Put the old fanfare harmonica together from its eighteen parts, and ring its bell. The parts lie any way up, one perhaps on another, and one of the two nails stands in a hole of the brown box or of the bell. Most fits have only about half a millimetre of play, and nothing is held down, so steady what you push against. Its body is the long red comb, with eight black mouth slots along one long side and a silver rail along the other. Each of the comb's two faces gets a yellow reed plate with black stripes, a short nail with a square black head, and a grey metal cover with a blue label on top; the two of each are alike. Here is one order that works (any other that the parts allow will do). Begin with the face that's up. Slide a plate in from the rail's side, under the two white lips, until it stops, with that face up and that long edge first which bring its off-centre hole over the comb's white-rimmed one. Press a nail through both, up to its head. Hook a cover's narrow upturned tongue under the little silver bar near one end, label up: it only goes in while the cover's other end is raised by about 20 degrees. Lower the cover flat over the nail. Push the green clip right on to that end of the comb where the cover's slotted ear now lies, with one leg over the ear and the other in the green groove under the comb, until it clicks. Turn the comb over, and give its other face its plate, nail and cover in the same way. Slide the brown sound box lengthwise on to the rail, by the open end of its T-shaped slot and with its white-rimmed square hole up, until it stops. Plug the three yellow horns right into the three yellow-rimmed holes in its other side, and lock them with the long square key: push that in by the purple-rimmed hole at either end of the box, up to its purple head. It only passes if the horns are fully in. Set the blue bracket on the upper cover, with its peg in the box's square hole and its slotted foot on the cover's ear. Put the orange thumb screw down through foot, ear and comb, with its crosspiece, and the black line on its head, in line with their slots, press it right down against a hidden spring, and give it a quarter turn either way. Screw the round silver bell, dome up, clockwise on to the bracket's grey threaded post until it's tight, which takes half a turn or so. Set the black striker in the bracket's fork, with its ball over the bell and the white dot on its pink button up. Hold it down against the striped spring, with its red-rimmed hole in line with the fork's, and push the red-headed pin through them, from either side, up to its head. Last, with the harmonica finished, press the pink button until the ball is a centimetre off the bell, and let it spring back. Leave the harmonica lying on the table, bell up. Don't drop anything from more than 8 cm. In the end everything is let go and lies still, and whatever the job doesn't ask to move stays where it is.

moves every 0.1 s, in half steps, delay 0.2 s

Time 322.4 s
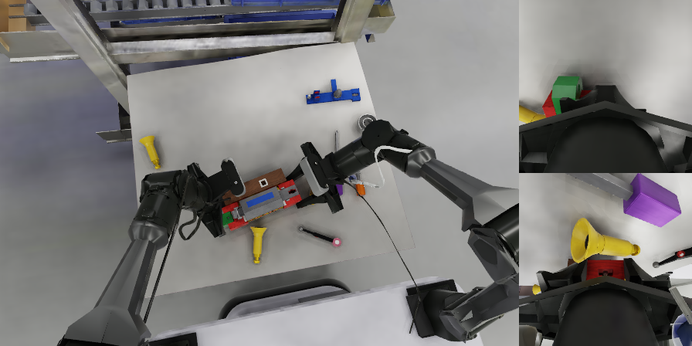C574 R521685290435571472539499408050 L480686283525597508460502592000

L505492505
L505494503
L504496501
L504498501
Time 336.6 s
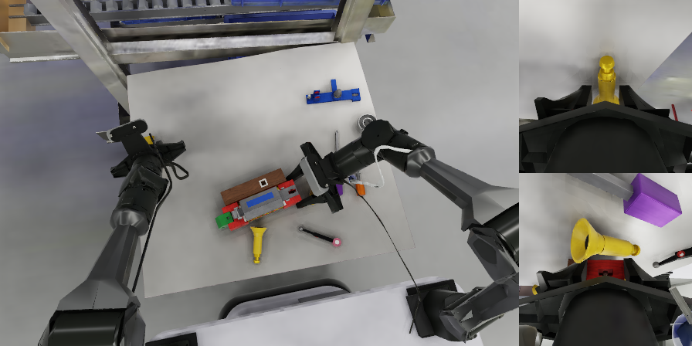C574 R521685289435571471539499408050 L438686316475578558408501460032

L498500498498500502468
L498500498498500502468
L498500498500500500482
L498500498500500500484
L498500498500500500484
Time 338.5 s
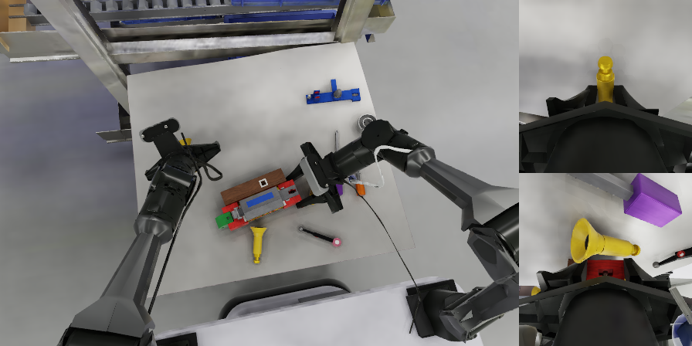C574 R521685289435571471539499408050 L465681312491584554408515463017

L566488496505502485490
L558490496505502487490
L543490499504500489490
L537492498504500491490
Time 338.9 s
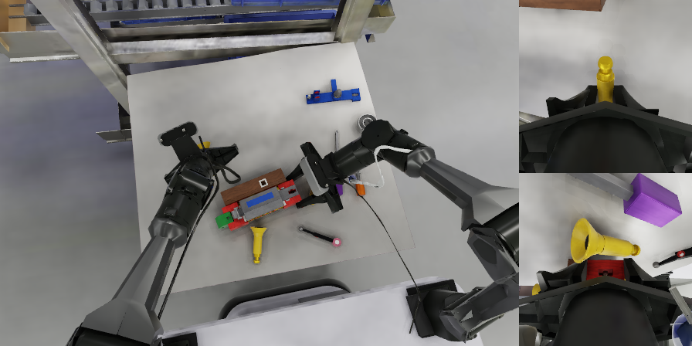C574 R521685289435571471539499408050 L474681310497584554409520463017

L535492499504500491490
L535494497504502491490
L533492497504502493490
L531492498504502493490
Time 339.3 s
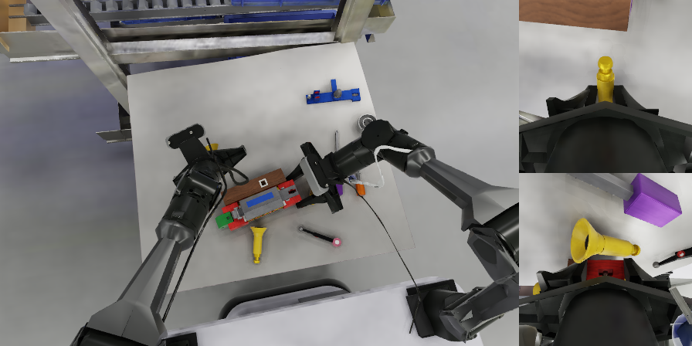C574 R521685289435571471539499408050 L477681309499584554410522463017

L533492499504502491490
L529492500504502493490
L524492501504502493490
L520490502503502495490
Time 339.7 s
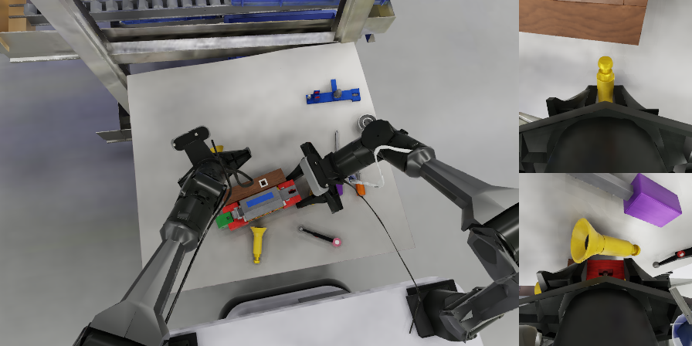C574 R521685289435571471539499408050 L480682308501585553410524463017

L516490503503500495490
L516490503505500495490
L515490505505502495490
L515488505505502495490
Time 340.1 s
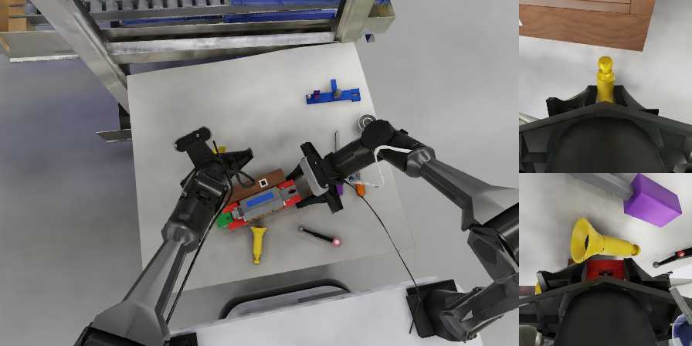C574 R521685289435571471539499408050 L481682308501585552411524462017

L511490506505502497490
L509492506
L505494505
L503494505
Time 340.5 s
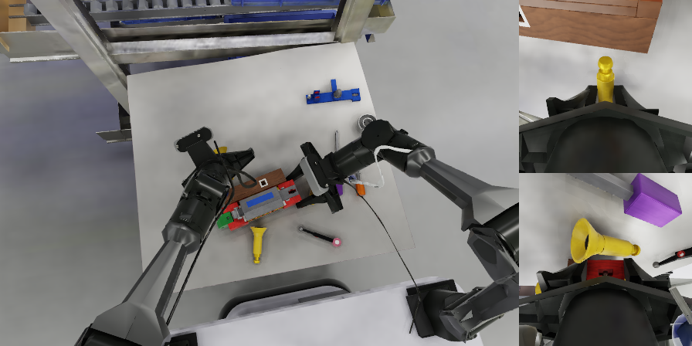C574 R521685289435571471539499408050 L482681308502585553411526463017

L502496502
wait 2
L500502498
L499506496504500501490
L496512489
L494518482500498500490
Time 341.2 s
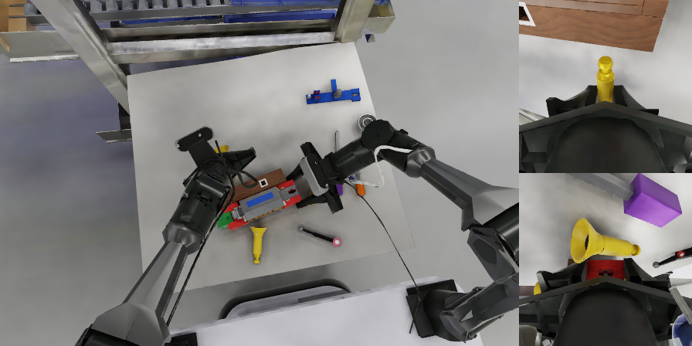C574 R521685289435571471539499408050 L483681308503584555411527463017

L494518482
L496516483
L497514483497500503490
L498514481495498503490
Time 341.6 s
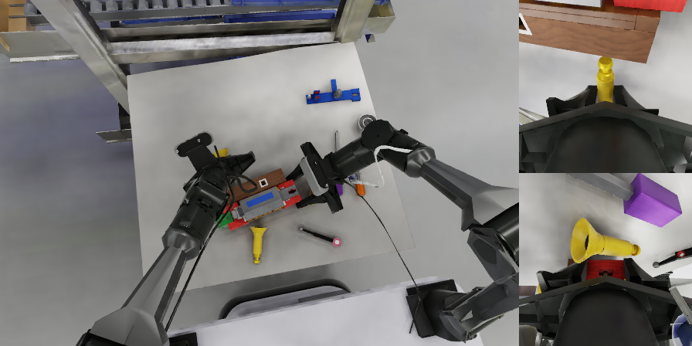C574 R521685289435571471539499408050 L482682306503583555412528463017

L496514481
L496512483
L493512486
L494510491
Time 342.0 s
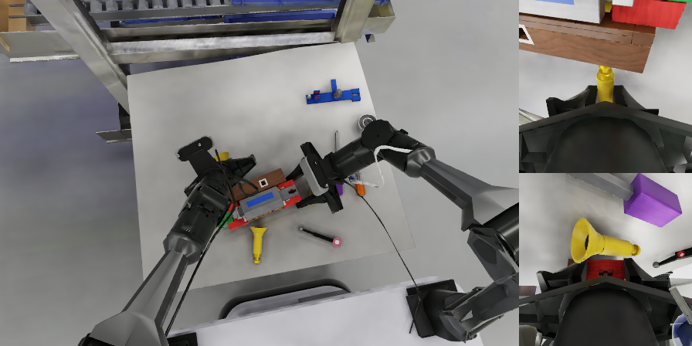C574 R521685289435571471539499408050 L483683304503583555412528462017

L493512492
L493512492
L493512492
L495510495
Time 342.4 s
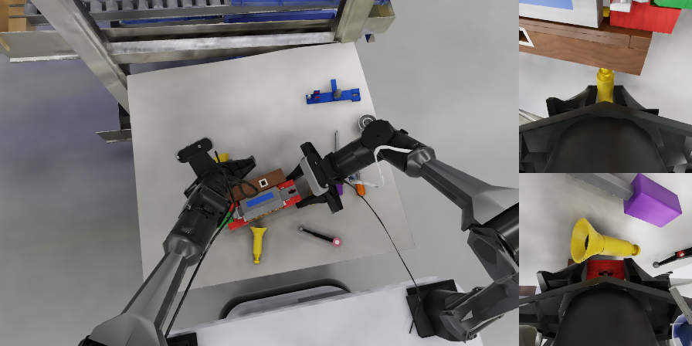C574 R521685289435571471539499408050 L483683304503583555412528462017

L497508495
L497506497
L498506498
L498504498
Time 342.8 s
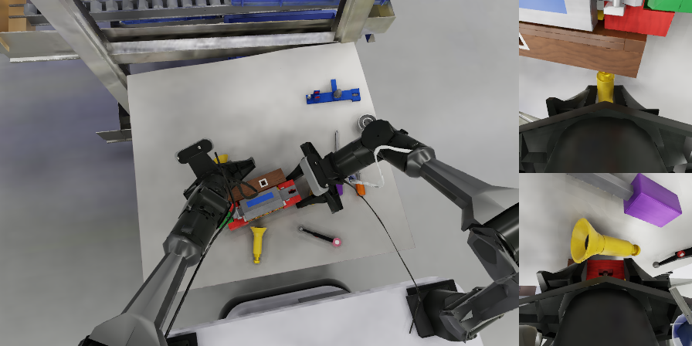C574 R521685289435571471539499408050 L482684304502584555412527462017

L498504498
hold
L501504494
L503504488496500499490
L503502488
L502500492
L502498492
L503496495
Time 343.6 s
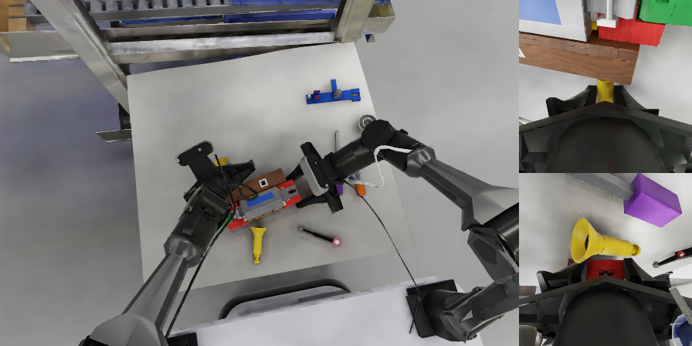C574 R521685289435571471539499408050 L482685302501585553412526461017

L505496495502500498490
L505496497
L505496497
L502498498
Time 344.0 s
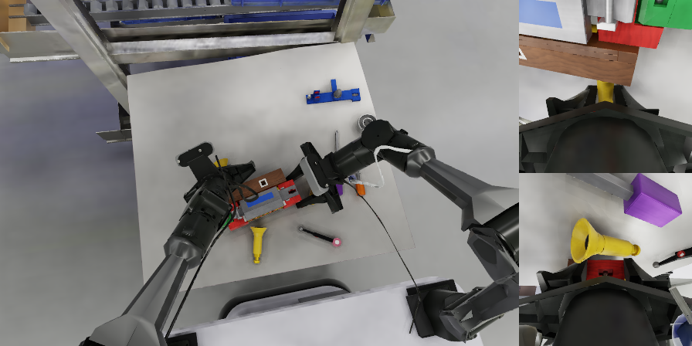C574 R521685289435571471539499408050 L483685302502585553412526461017

hold
L502498498
L502498498
hold
hold
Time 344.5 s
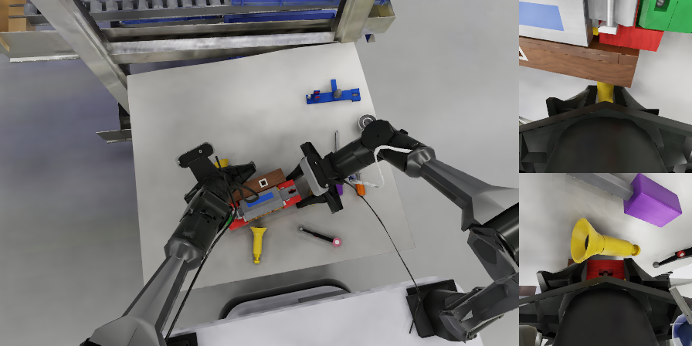C574 R521685289435571471539499408050 L483685301502585553412526461017

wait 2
L502496498
L505494495502502500490
L506496489
L507496487
L506496493
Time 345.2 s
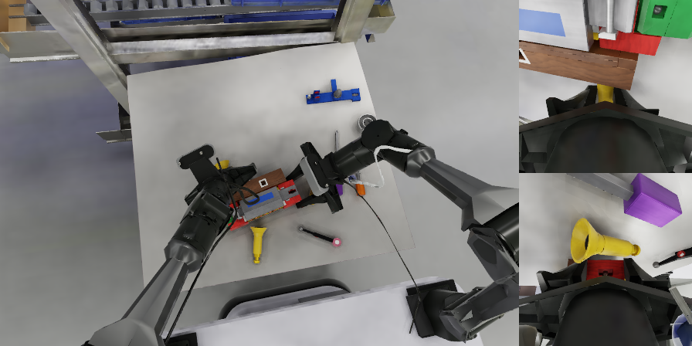C574 R521685289435571471539499408050 L483684300502585553411526462017

L506498493
L504498491
L505500487500498498490
L504500491
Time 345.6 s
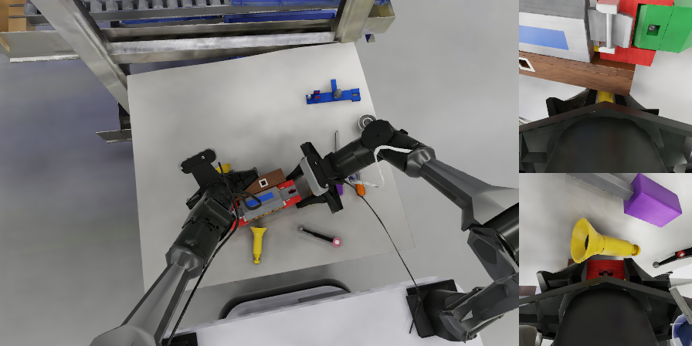C574 R521685289435571471539499408050 L484684298502584554411526462017

L504502493
L505502495
L505502495
L505502495
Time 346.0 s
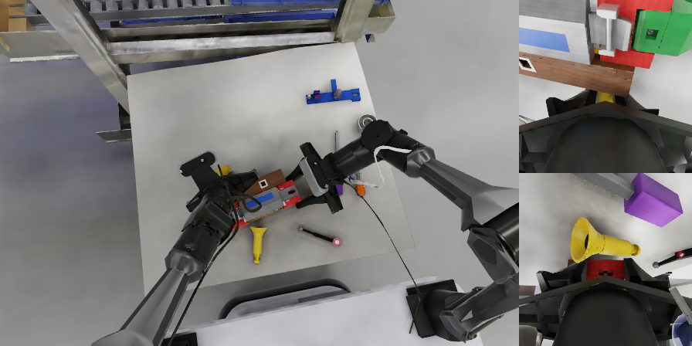C574 R521685289435571471540499408050 L484684297502584554412527461017

L505502495
L505502497
L505502497
L505502497
L505500497
L505500497
L502500498
R499498504
R499498504
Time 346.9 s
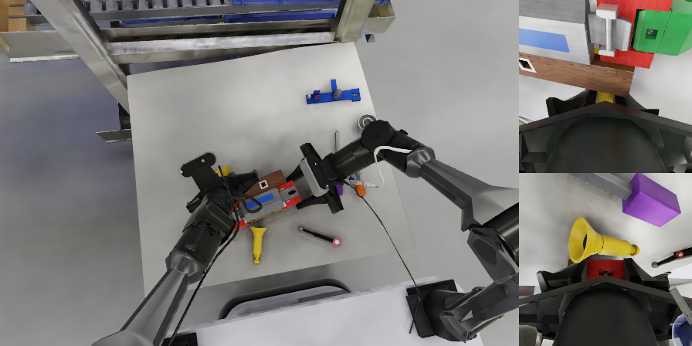C574 R521685289435570471540499408050 L484684297502584554412527461017

L502500502500500500514
R499500504 L500500502500500500514
R499498504 L500500502500500500512
R499500504 L489502504
R499500504 L489502504
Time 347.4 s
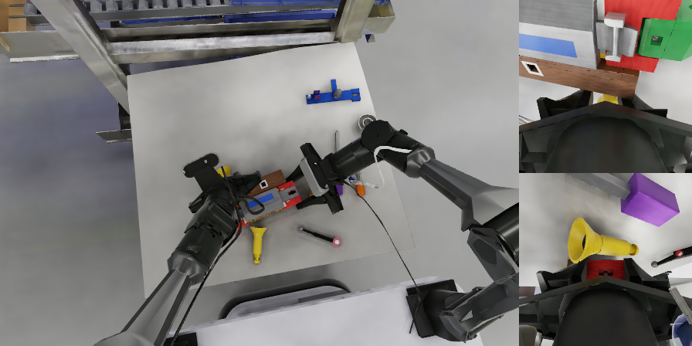C574 R521685289435570470540498408050 L486684297503584554411527463030

L489502504
L491502504
L493502503
L493502503
L495502503
L496502501
